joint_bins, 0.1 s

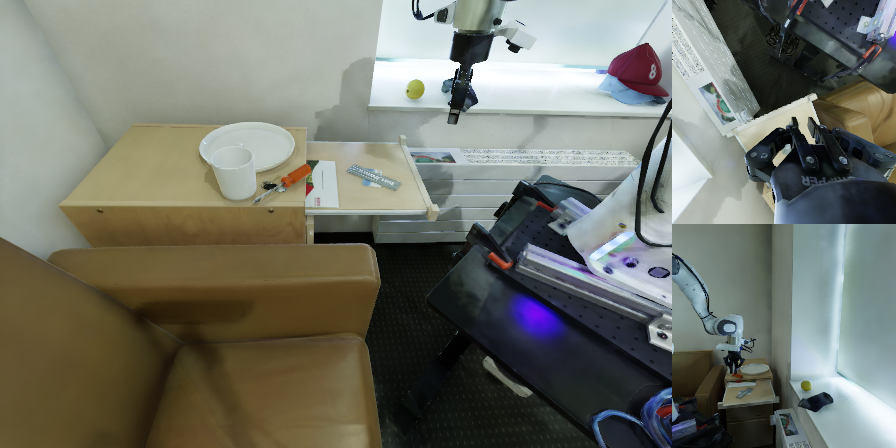R joints 4 -7 -5 -153 -1 140 -28, 380 -8 218, -13 0 -99, -44 90 6, 25. Camera 109 634 511, 48 -50 -72, -68 -73 5

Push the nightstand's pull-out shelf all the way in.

123 144 127 132 135 144 107 0
